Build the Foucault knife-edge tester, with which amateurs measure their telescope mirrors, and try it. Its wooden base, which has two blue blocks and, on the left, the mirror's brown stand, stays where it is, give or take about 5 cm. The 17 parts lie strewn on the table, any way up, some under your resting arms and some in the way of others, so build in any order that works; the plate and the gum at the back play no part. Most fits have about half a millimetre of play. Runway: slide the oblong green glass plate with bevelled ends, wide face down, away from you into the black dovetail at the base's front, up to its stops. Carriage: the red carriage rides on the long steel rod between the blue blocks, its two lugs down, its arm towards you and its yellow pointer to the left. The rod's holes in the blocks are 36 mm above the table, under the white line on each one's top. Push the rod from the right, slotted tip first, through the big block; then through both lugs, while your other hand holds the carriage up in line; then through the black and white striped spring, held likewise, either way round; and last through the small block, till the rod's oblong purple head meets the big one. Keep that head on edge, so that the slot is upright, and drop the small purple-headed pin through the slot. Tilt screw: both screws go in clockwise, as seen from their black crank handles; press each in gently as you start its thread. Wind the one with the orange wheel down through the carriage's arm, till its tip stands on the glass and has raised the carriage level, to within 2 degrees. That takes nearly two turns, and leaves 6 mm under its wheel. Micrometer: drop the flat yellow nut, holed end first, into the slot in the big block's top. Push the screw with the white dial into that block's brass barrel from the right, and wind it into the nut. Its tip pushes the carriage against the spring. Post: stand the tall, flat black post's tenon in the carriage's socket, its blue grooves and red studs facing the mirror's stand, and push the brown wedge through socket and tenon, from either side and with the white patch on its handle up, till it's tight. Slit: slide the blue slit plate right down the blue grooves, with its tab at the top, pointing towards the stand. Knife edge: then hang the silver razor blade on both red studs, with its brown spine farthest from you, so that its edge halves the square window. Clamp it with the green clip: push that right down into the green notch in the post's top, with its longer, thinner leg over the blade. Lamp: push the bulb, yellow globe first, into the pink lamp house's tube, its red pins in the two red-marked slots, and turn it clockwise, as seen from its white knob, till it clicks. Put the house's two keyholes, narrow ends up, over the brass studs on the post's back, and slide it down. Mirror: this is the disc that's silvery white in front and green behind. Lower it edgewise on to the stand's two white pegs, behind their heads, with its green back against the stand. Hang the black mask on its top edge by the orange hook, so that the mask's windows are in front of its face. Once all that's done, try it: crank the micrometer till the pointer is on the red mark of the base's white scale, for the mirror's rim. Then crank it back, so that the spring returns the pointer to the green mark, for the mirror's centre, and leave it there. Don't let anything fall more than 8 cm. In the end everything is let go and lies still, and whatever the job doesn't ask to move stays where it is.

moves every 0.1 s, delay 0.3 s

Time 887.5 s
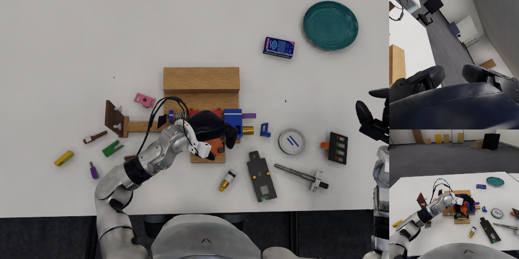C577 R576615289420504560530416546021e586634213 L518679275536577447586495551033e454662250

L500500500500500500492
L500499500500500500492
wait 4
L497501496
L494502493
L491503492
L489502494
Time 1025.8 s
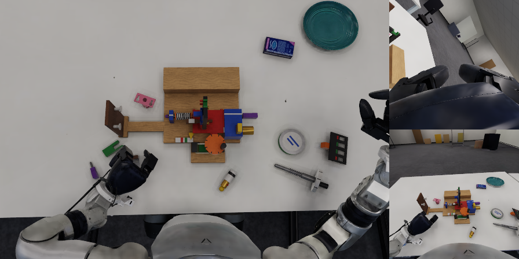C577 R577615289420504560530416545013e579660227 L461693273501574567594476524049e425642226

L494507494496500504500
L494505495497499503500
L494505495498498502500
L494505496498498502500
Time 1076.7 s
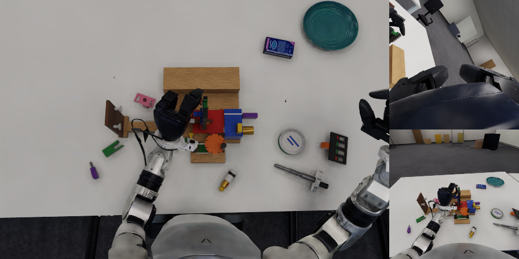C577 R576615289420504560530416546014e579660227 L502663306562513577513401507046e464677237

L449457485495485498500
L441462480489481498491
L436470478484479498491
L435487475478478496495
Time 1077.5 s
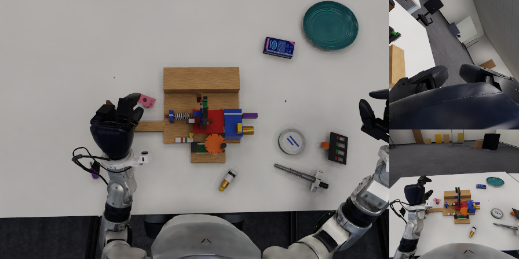C577 R576615289420504560530416546014e579660227 L467648296535534587506406534043e451679222

L459536475469484487500
L465542478469485485500
L468545479470486484500
L472551481470486482500
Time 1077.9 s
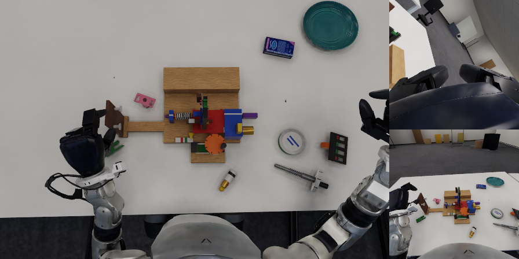C577 R576615289420504560530416546014e579660227 L450656288523561576485425565043e448678214

L474556483470486481500
L479559486472486481500
L483560488474486481500
L489552492479488485500
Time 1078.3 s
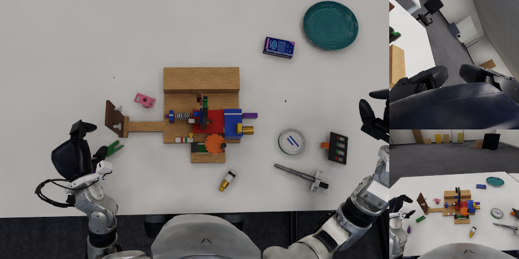C577 R576615289420504560530416546014e579660227 L441671282528580553463458583043e446677211

L493544494483491488500
L496535496489494493500
L498529498493496496500
L498517499497498499500
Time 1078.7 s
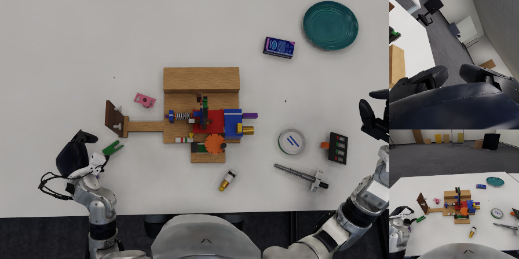C577 R576615289420504560530416546014e579660227 L437689279540585534446492584043e447678212

L498508498
L497503498
L497503497
L497503497
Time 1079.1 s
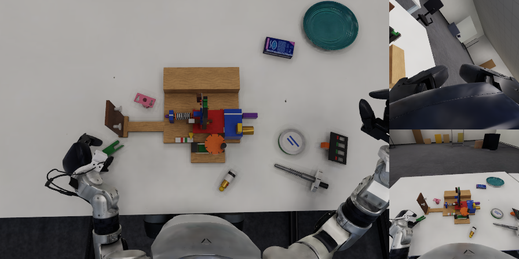C577 R576615289420504560530416546014e579660227 L437698279543585530442501581043e449679213

L497503497
L497503497
L498502498
L498500499
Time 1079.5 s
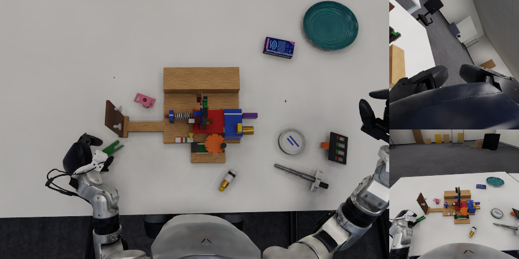C577 R576615289420504560530416546014e579660227 L437698279543585530442501582043e449679213

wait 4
L500503500
L501506500
L502507501499500501500
L503508502
L504508502
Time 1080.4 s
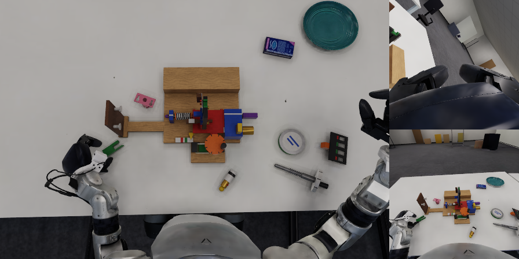C577 R576615289420504560530416546014e579660227 L436699279542586529442501581043e449679213

L504507503
L504507504
L504507503
L504504503
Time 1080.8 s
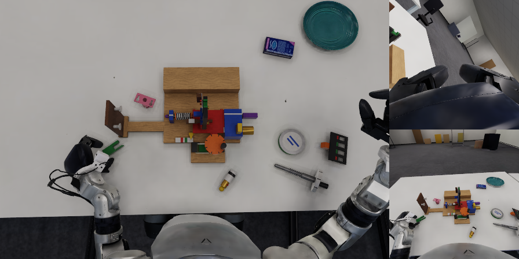C577 R576615289420504560530416546014e579660227 L436702278541586528441502581043e450679213

L500500500500500500500
L500500500
hold
hold
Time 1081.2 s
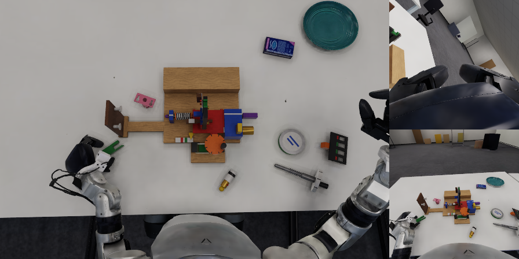C577 R576615289420504560530416546014e579660227 L436703279540587529441500581042e451680213

L501500500500500500468
L501500500500500500468
L501500501501500500478
L501500501501500500491
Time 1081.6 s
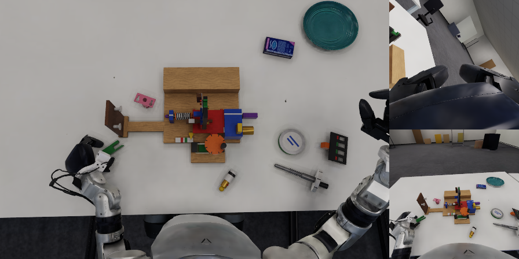C577 R576615289420504560530416546014e579660227 L436703279540587529441500581038e451680213

L501500501500500500491
L501500500500501500492
hold
hold
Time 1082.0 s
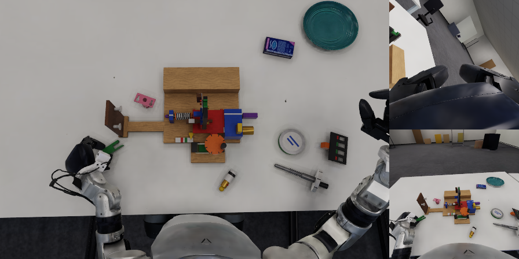C577 R576615289420504560530416546014e579660227 L436703279540587529441500581022e451680213

hold
hold
L500489500
L501478500
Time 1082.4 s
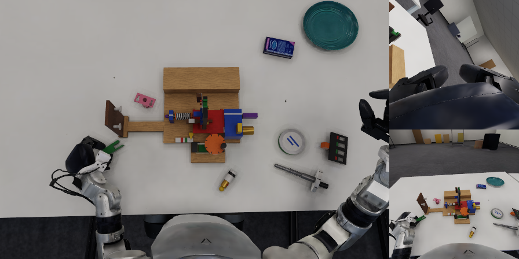C577 R576615289420504560530416546014e579660227 L436703279540587529441500581022e451679213

L508463497504506502490
L514453494509511504490
L525444492514519506490
L533439492516524508490
L539439498519528510490
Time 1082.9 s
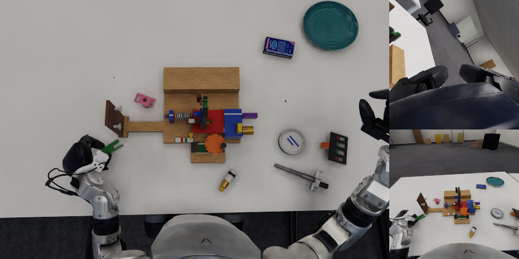C577 R576615289420504560530416546014e579660227 L438695278541586528445499584022e448678212

L542443503520529511490
L544454513520529512490
L545461522520529513490
L547477535516528513490
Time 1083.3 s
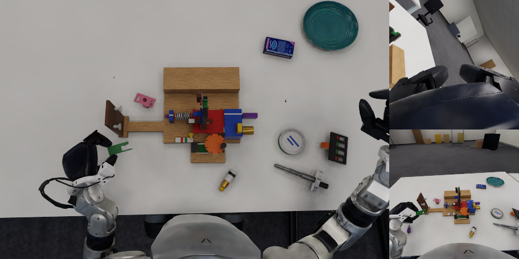C577 R576615289420504560530416546014e579660227 L447677276542585532468481593022e444676209

L547488544514526514490
L540503546508520513490
L533510543505515511490
L523513536503510508490
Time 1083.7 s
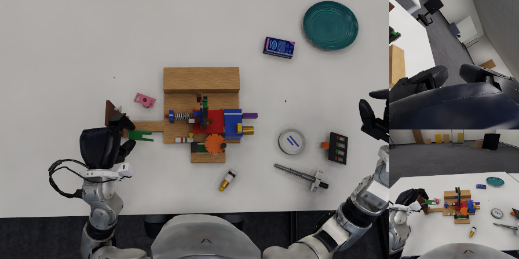C577 R576615289420504560530416546014e579660227 L466661285542582539511453587022e443674220

L517512530502506507490
L509507518501503504490
L503502509
L499498504
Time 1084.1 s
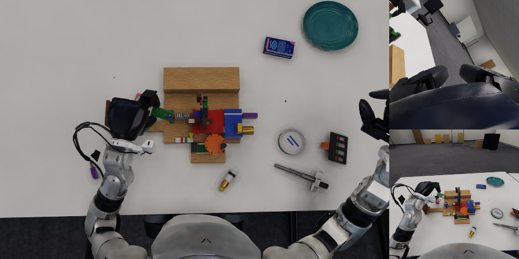C577 R576615289420504560530416546014e579660227 L477663298540584538531449580022e445672232

L499496503
L499496503
L500495503
L499496502
